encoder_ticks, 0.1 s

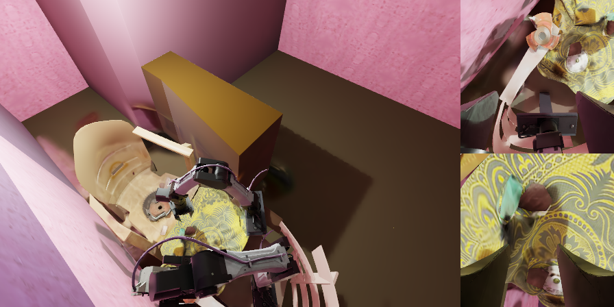R joints -7 121 68 -34 -1 59, 350 -162 173, 6 0 -100, -91 -41 -6, 51. L joints 11 85 111 -88 6 9, 272 187 545, 49 -2 -87, 0 -100 2, 87. Camera 136 265 1327, -3 -58 -82, -100 5 0
1968,3424,2827,1662,2040,2715,51,2168,3014,3315,1048,2120,2148,87

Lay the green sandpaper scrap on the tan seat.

1971,3513,2869,1697,2014,2816,50,2168,3014,3315,1048,2120,2148,87
